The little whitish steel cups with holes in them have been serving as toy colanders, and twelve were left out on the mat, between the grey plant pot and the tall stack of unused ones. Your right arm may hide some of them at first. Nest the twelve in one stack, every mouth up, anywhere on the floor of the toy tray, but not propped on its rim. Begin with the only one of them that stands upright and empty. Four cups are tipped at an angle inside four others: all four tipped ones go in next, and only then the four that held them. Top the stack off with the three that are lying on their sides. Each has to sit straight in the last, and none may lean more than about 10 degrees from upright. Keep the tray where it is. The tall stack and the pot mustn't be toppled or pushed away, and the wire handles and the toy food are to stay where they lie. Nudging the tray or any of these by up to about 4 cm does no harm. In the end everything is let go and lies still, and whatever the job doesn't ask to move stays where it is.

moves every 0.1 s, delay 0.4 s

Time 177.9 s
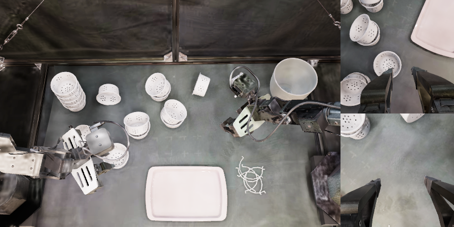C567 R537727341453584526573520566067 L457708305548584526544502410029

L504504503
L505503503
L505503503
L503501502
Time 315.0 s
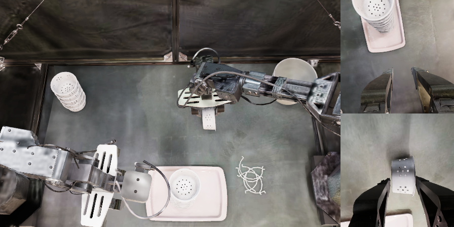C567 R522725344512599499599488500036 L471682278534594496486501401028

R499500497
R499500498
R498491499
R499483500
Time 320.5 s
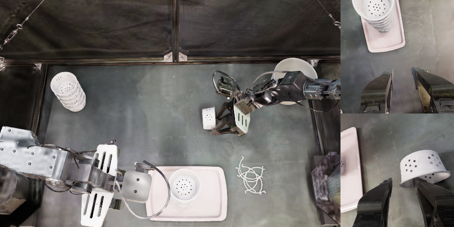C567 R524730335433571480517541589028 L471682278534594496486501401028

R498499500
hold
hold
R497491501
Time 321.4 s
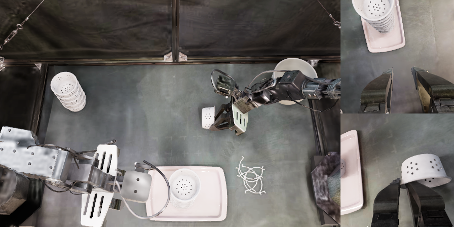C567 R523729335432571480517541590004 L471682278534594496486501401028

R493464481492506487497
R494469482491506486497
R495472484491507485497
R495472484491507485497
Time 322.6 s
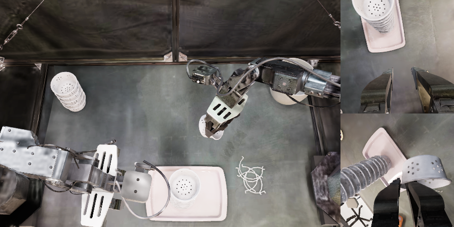C567 R518700319463587466559550563004 L471682278534594496486501401028

R492478480489508485497
R492479480488508485497
R492479479488508485497
R492479478488508485497
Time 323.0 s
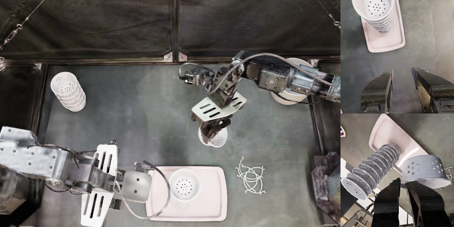C567 R516693312477587457575544549004 L471682278534594496486501401028

R492479477488509485497
R491479477488509486497
R491479477488509486497
R491479477488508485497
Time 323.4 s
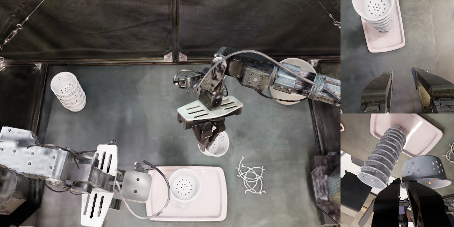C567 R514686304490584446588533535004 L471682278534594496486501401028

R491480477488508485498
R491482476488508486498
R492483477488508487498
R492484477489508488498
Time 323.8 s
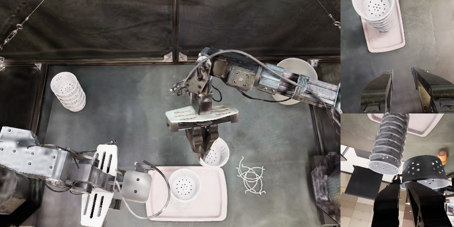C567 R511680296499576435596518520004 L471682278534594496486501401028

R492485479490507489498
R492485480491506490498
R492487480492505492498
R493489480493504493498
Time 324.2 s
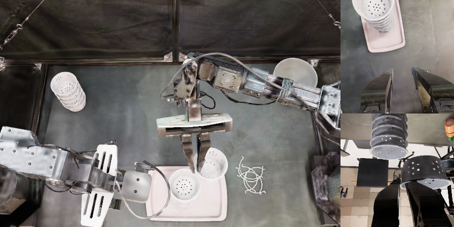C567 R508675288505566425600501508003 L471682278534594496486501401028

R493491481495504495498
R493493482497503497498
R494495487498502498498
R495500493
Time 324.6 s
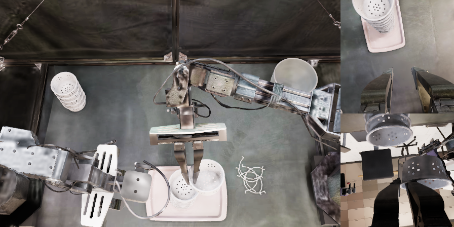C567 R506671281508557418599489501003 L471682278534594496486501401028

R496503498
R496505500
R497503500
R499503501
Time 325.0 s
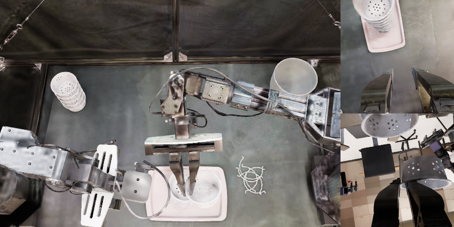C567 R504670275509554416599484500003 L471682278534594496486501401028

R500504502
R500506503
R501505503
R501503502
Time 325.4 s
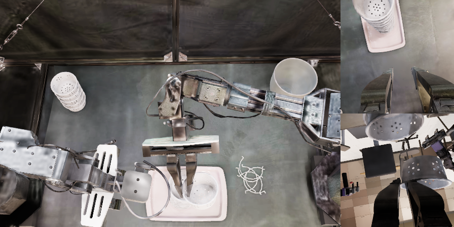C567 R503672275508553416599483499003 L471682278534594496486501401028

R501501502
R501501502
R501501502
hold
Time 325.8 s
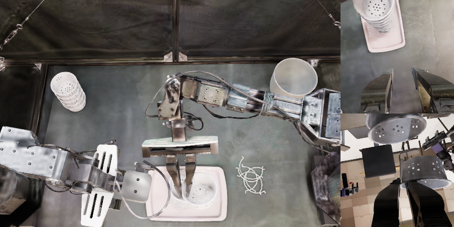C567 R503673275508554416599484500003 L471682278534594496486501401028

R501499502
R500498502
R500498502
R500498500
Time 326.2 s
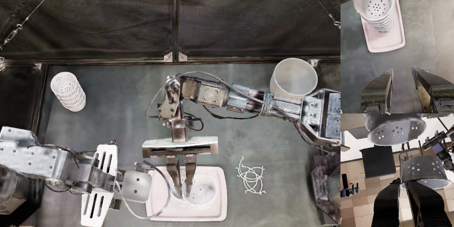C567 R503674275509553416599483500003 L471682278534594496486501401028

R500498500
hold
hold
hold
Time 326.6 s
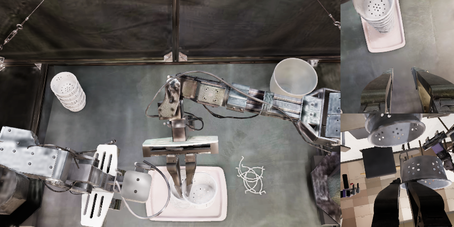C567 R503674276508553416599483499003 L471682278534594496486501401028

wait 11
R494500503500501504498
R490500506501501507498
R484500509502502512498
R481501510502502515498
R484504510501502511498
R489507509501501505498
R493510508
R495515507
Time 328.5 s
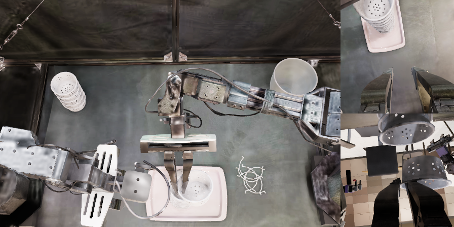C567 R500674278502555416600493498003 L471682278534594496486501401028

R496516506
R497514505
R498513503
R499511501
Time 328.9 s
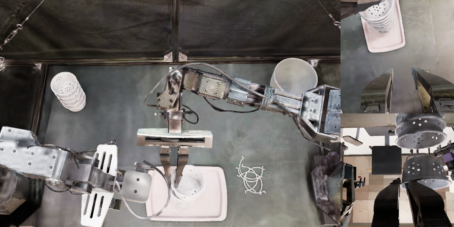C567 R496675281496555417600501496003 L471682278534594496486501401028

R499510500
R499510500
R499510500
R499510500
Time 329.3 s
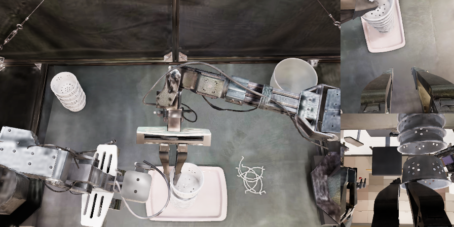C567 R496676282496556417600502496003 L471682278534594496486501401028

R499510502
R500509503
R500509504501500500498
R500509505
R500508503506501500498
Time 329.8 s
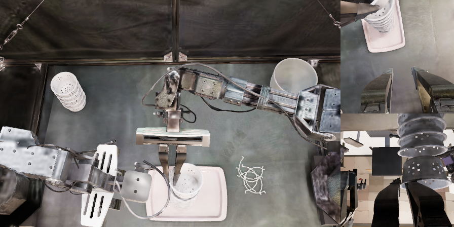C567 R496678282496556417600501496003 L471682278534594496486501401028

R500508501510501500498
R500507497514500500498
R501503493516499501498
R501501491517499502498
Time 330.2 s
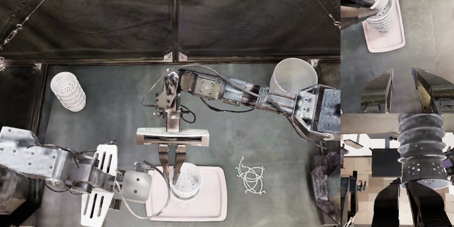C567 R496681283496557418600501497003 L471682278534594496486501401028

R501502492517499502498
R501501494511500502526
R501498496505500501526
R501497497502500501519
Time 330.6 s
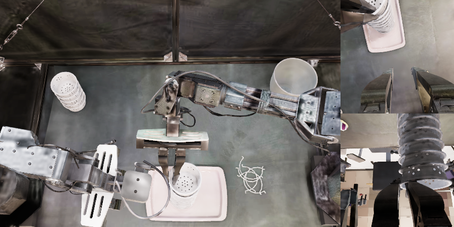C567 R495685284496569427600501496003 L471682278534594496486501401028

R501495498
R501494498
R501494497
R501495497
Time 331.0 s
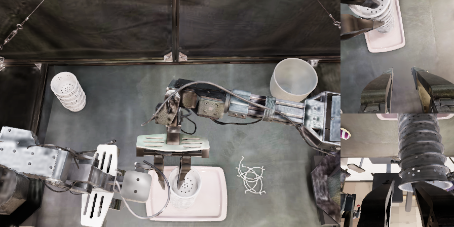C567 R495687283496576436600503497025 L471682278534594496486501401028

R498489499
R496480502
R498472504
R501473506
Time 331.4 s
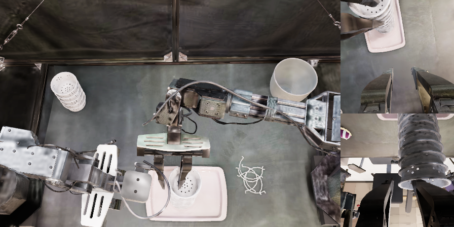C567 R496686283495577436600504497026 L471682278534594496486501401028

R512480504
R521485501
R531492500
R535499498
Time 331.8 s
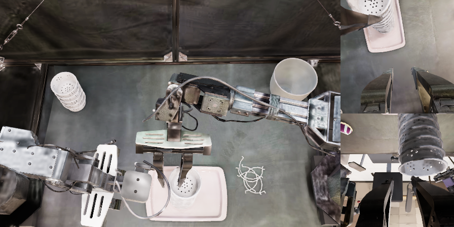C567 R496680282495577437600503497026 L471682278534594496486501401028

R534504497
R532507497
R530508497
R529510498
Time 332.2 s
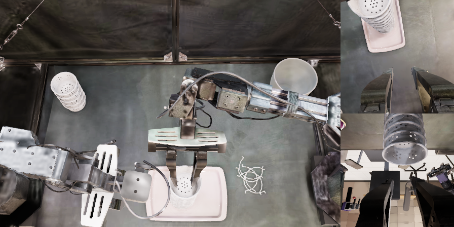C567 R504675282496577436600504498026 L471682278534594496486501401028

R526510498
R525510499
R523511499
R521511499
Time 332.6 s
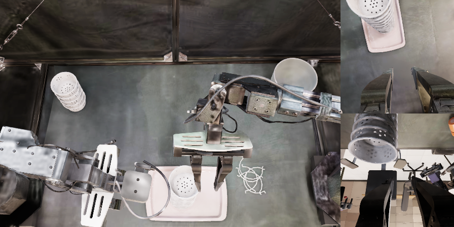C567 R516675279495577436600504498026 L471682278534594496486501401028

R519511499
R517510500
R511509501
R509508502
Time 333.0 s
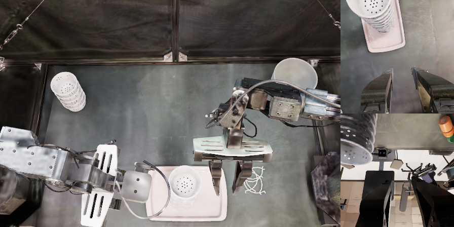C567 R525677278495577437600505497026 L471682278534594496486501401028

R508509502
R508508502
R506508502
R505508502
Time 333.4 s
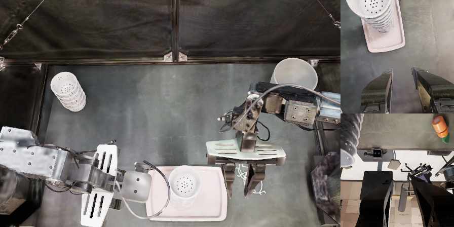C567 R531679276494577437600505497026 L471682278534594496486501401028

R505508502
R506508502
R503507503
R501507503
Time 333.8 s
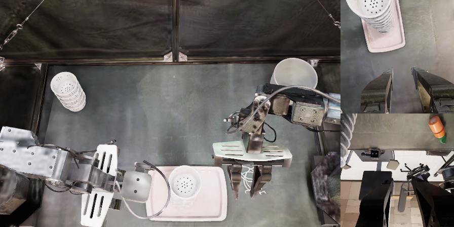C567 R534679276494577437600505497026 L471682278534594496486501401028

R499507503
R498506503
R498506503
R498506503
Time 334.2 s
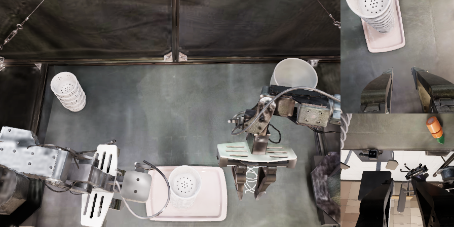C567 R536680276494577437600505497026 L471682278534594496486501401028

R498506503
R499505502
R499503501
hold
hold
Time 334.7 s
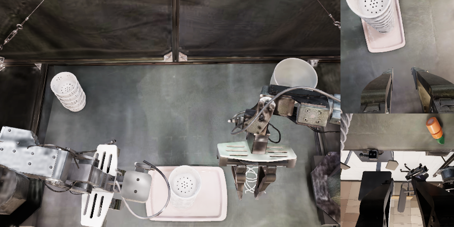C567 R536680276494577437600505497026 L471682278534594496486501401028

hold
hold
hold
hold
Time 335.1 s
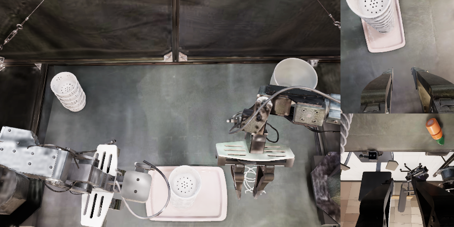C567 R536681277495577436600504497026 L471682278534594496486501401028

hold
hold
hold
hold
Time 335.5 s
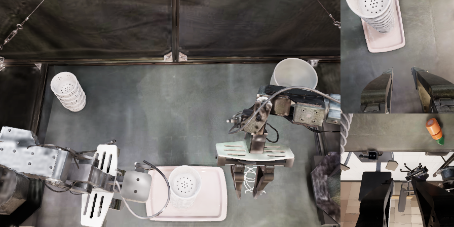C567 R536682277495577436600504497026 L471682278534594496486501401028

hold
hold
hold
hold
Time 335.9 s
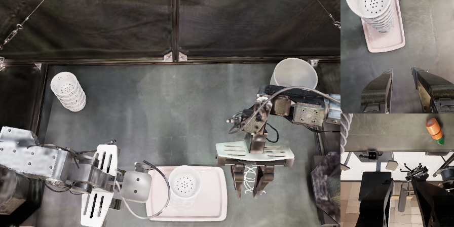C567 R536682277495577436600504497026 L471682278534594496486501401028

hold
hold
hold
hold
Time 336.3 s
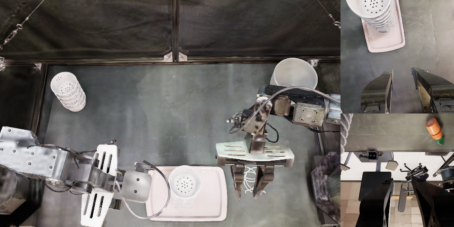C567 R536682277495577436600504497026 L471682278534594496486501401028

done
